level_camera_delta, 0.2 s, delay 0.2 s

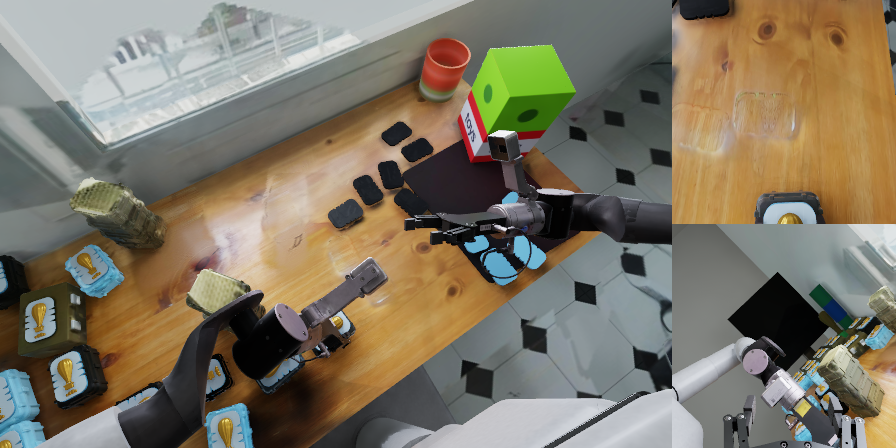R 144 515 237, -95 -22 -22, -31 72 62, 69. L 6 712 131, 34 91 25, 60 0 -80, 49. Camera 772, 1 90 43, 100 -1 0

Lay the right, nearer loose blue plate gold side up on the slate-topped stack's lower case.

R500500500500500500501 L500500500500500500522
